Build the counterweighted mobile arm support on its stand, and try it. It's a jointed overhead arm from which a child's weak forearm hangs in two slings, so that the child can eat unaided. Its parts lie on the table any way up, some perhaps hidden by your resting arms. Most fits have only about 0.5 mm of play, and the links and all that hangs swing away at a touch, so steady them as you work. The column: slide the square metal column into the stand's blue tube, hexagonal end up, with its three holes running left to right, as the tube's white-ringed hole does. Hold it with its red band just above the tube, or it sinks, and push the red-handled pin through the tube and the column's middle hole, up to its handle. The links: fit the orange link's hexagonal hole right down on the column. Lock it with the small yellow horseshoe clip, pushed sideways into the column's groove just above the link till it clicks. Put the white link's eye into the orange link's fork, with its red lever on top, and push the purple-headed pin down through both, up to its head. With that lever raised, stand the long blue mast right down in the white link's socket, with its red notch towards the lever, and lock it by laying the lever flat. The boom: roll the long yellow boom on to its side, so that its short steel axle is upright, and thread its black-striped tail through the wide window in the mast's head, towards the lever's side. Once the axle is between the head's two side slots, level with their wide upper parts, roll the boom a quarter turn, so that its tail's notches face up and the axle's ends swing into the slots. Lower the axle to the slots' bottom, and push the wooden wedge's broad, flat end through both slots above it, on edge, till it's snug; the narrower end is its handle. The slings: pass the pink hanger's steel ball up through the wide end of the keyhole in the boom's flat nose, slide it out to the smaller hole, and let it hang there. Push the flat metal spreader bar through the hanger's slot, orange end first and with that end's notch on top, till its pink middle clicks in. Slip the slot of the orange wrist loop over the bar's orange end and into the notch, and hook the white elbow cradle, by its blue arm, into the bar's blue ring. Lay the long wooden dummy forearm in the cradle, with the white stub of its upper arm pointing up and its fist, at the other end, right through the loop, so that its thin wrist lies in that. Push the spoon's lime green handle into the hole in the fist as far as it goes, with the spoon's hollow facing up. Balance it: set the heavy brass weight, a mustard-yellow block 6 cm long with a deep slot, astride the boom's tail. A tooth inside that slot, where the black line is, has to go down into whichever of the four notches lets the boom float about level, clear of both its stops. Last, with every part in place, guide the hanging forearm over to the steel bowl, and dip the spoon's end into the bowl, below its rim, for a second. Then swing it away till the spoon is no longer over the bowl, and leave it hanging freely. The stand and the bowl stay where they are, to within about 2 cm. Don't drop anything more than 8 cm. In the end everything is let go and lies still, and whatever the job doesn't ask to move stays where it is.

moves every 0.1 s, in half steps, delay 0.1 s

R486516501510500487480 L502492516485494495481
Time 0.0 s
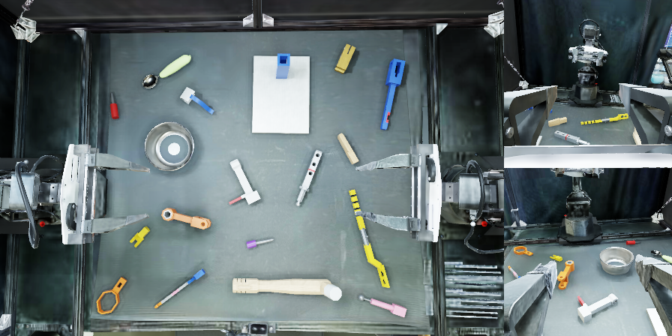C584 R535639252400500504504499600063 L452625250600492504497508600063

R471534503520500475480 L504482533469488493481
R463540504525498466489 L506476547461484489489
R462538507527498466500 L507476555459480488500
R464538508527496466500 L506470558460480486500
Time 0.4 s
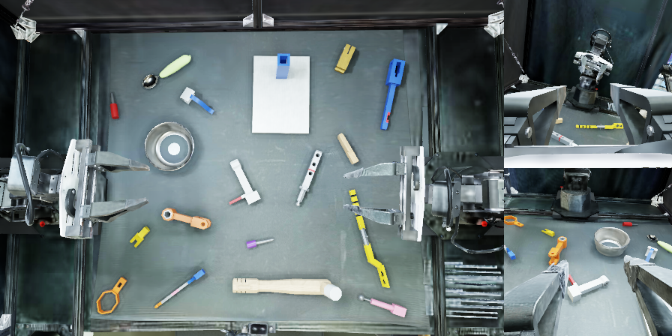C584 R531646252401516503501486599044 L452624255599490511492526596044

R467538509527494466500 L504466559462480485500
R470538512525494466500 L501468562461478483500
R471538514525492466500 L499470563463478482500
R473538513524490467500 L497472563463478482500
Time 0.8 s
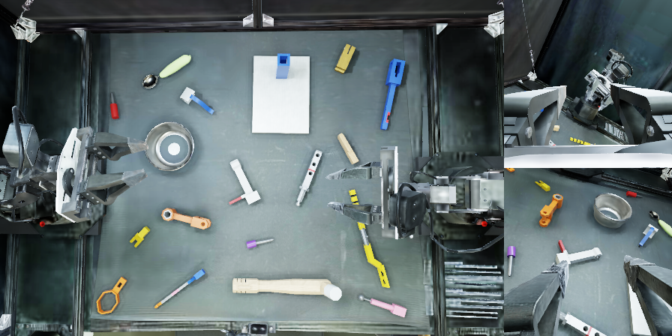C584 R527655253407538503491470595044 L452620265596487525485551585044

R475538512519490467500 L496474566463478482500
R479538513517490467500 L492476568463476482500
R482536514517490467500 L490478566465476482500
R484538513517488467500 L487480565467476481500
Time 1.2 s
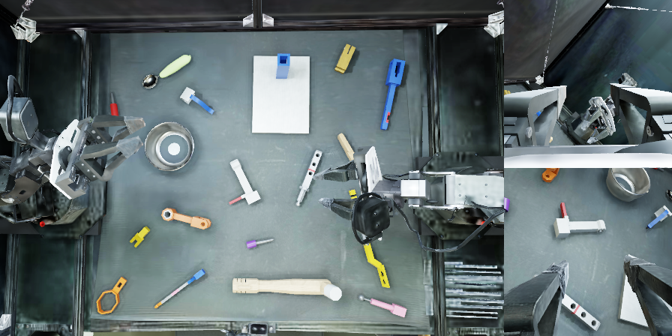C584 R524664254418558503474459588044 L451618276591486540481571568044

R485538512519484467500 L483482567467476481500
R488538513517484467500 L482486568466474479500
R489536515517482467500 L480488568466474479500
R491536514515482468500 L478492565467474481500
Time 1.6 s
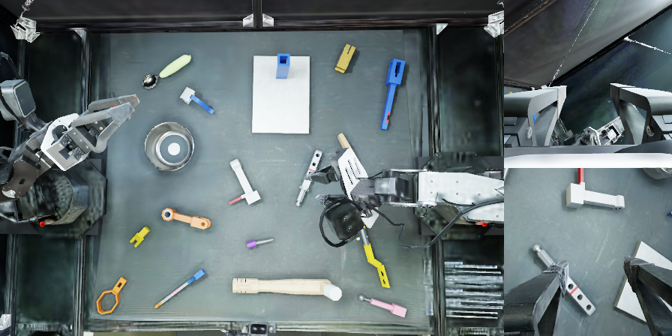C584 R523673256433575502454457578044 L448617287583487555483586547044

R493536514513482467500 L475492566467474481500
R496534512511480468500 L473494562469474480500
R499534513511478468500 L471496563470472478500
R501532514509478468500 L468502560470472479500
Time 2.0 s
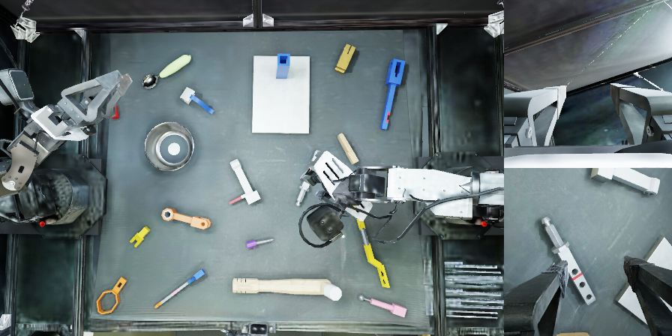C584 R524682257452588500434464566044 L443618298572491568488596525044

R501532514508478467500 L465504559470472479500
R503530514506478467500 L465506557470472479500
R505530513505476468500 L464508555470472478500
R507528512503476469500 L462510551472472479500
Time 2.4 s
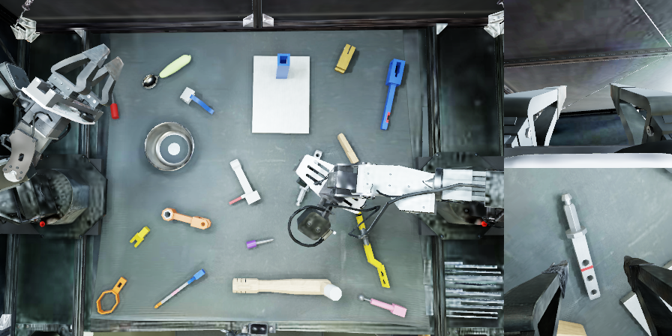C584 R525688259470596499420476554044 L437621307562497579497600506044

R507526512501476470500 L462512550472472479500
R509522512500480472500 L460514546472472479500
R506516510499482477500 L459514544472472479500
R502504510499488487500 L458518540472470479500
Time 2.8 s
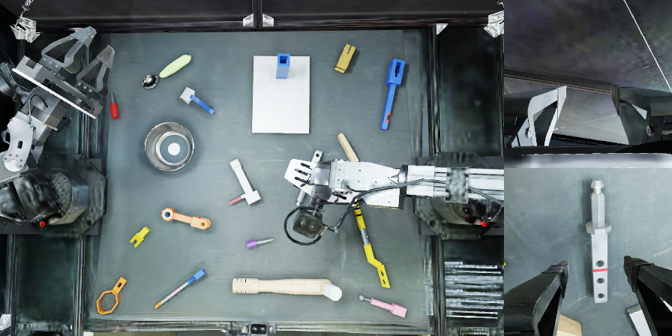C584 R527696260494600497408496538044 L429626316547508588512598485044

R497494510500494494500 L459520538472470479500
R495488509 L459522533472470479500
R492486507 L459524531472470479500
R492484507 L457526528474470478500
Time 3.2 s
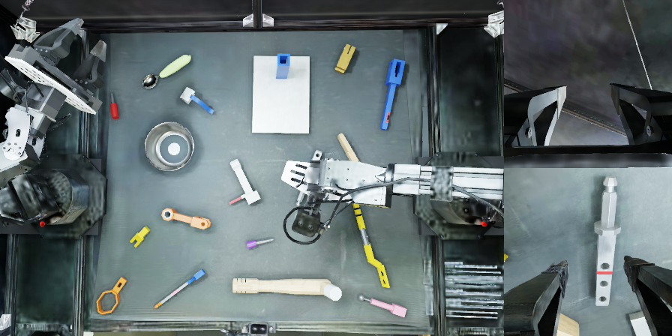C584 R527697260500600496406502533044 L421632321533520592529591470044

R492484507 L458526525474470478500
R494486507 L459528521474470478500
R494486507 L460528518474468478500
R494486507 L462530513474468478500
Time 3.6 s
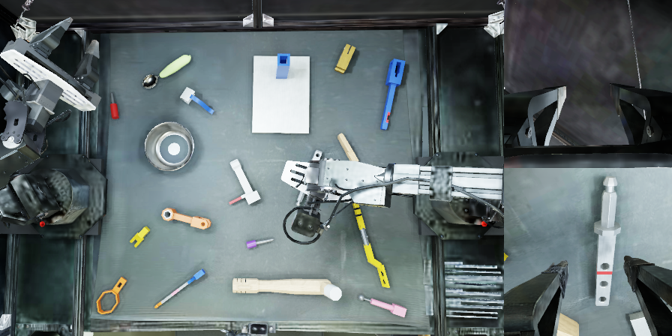C584 R527697260501600496406502533044 L413640324519533592546580462044

R494486507 L463530510474470478500
R494486507 L466530507474470478500
R494486507 L466530507474468478500
R494486507 L468532502474468478500
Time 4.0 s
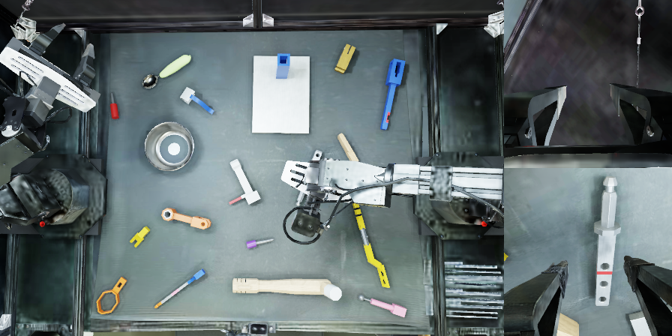C584 R527697261501600496406502533044 L407647324508547588563566459044

R494486507 L470532499476468477500
R495486504 L474530495476468477500
R496488501 L476530492475468475500
R497492499 L479530491475470475500
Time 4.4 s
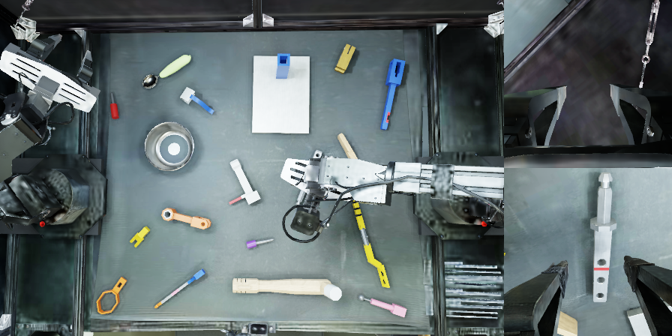C584 R527696261500600496406501534044 L402655322499561579578550463044

R497494499 L480530488474468478500
R497496499 L484528487474468478500
R497496499 L487528484476468477500
R497496499 L491526482475468475500
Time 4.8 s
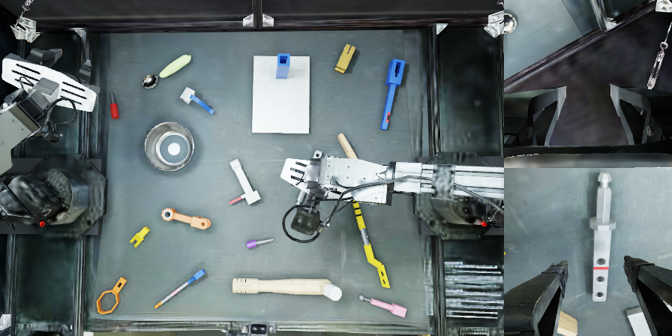C584 R527696261500600496406501534044 L398663318494574567590533471044

R497496499 L494524481475468475500
R497496499 L498522479475468475500
R498496501 L502522478475468475500
L508536477475468475500
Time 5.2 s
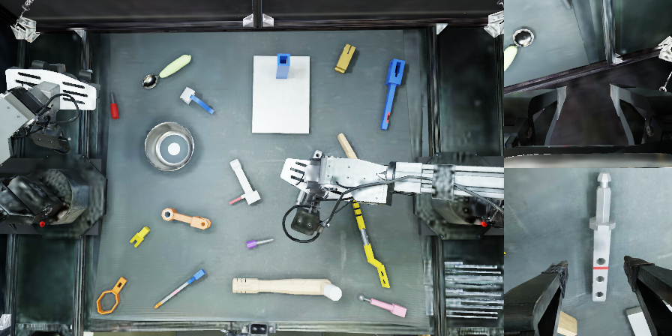C584 R527696261499600496406501534044 L398669313494585553597516485044

L512550476476466477500
L515564477480468482500
L513574473481472486500
L511576474485476489500
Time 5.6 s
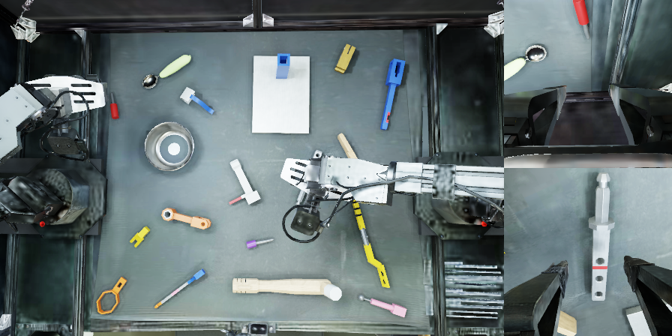C584 R527696261499600496406500534044 L400678308496592539600503503044

L508550482491486493500
L506542483491488495500
L503540480491488495500
L503542480491488495500
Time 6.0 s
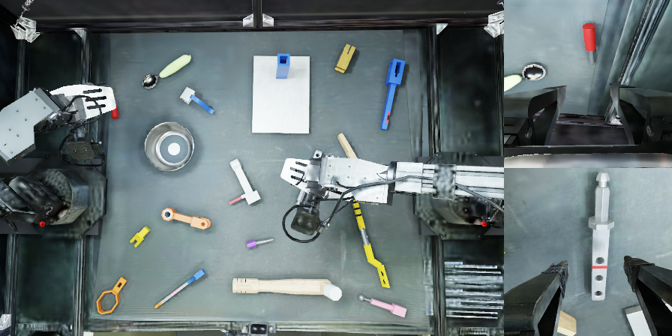C584 R527696261499600496406500534044 L401687304496594533599499514044

L504534483494490496500
L502530484495492498500
L503524486495494498500
L503516490
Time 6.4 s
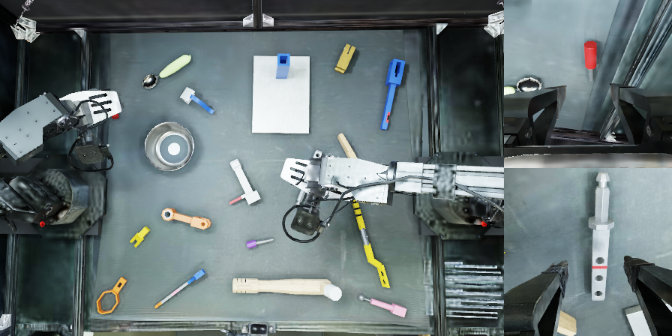C584 R527696261499600496406500534044 L402693302496596529598498520044

L502514493497496497500
L501514491499494496500
L498516490497494499500
L500516489497494499500
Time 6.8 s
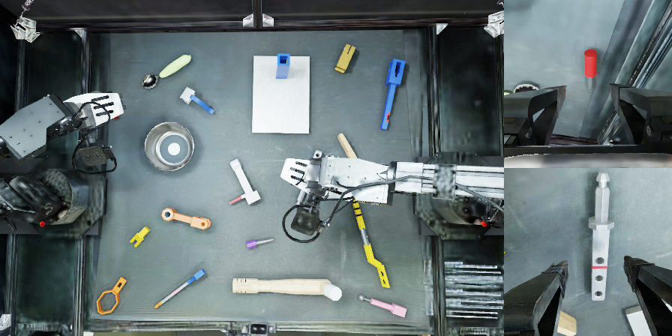C584 R527696261499600496406500534044 L402695300496596527597497523044

L501512491
L502508495
L500504496
hold
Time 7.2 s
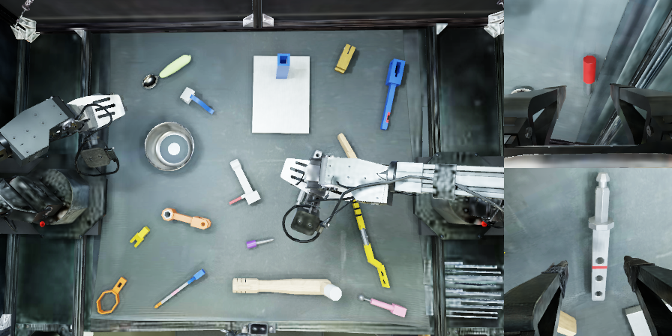C584 R527696261499600496406500534044 L402697299496596526597497525044

hold
hold
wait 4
R498518501500504500500 L501518504
R495532504 L502534506
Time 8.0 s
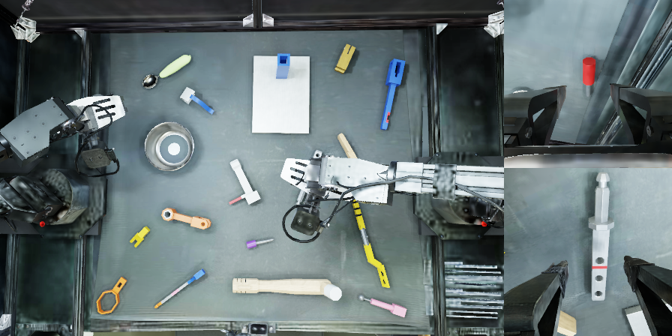C584 R526696261498600496406500534044 L402698299496597526597497525044

R496538506500504500500 L500538506498502501500
R504542505499504496500 L498534507
R507540502499504496500 L496528506
R509536501 L494524507
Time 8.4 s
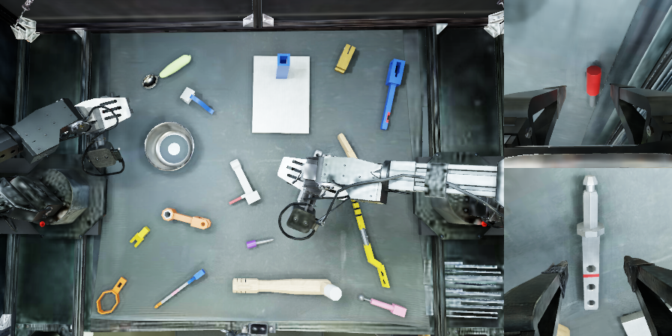C584 R524700262496600496407498536044 L403703300497597525597497524044

R509532501 L493520505
R511528500500502494500 L493514505
R513528499500502494500 L493514505
R513528499 L493516505
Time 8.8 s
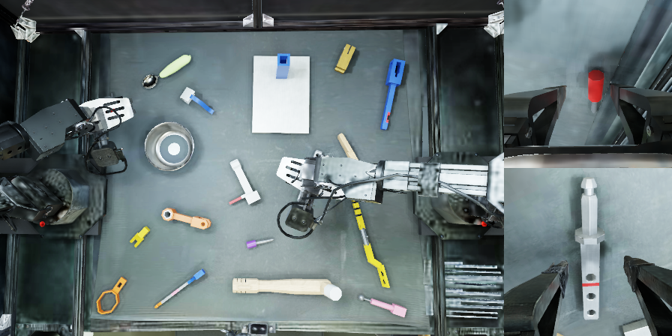C584 R524703262496600496407498536044 L403706301497597526597497524044

R511526500 L493516505
R511522500 L493510503
R513518499 L493506503
R513516499 L492504501
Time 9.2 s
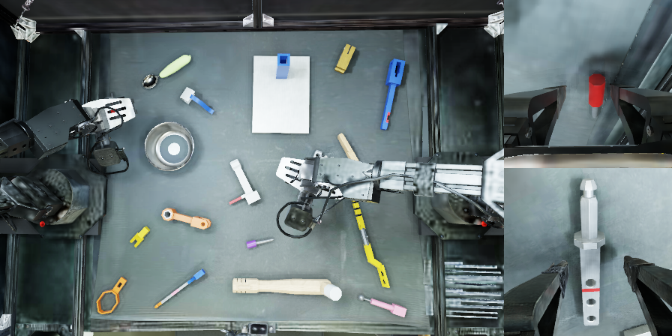C584 R524704262496600496407498536044 L403708301497597526597497524044

R513514499 L494502500
R512514497 L494500500
R512514497 L494500502
R512514497 L494500502
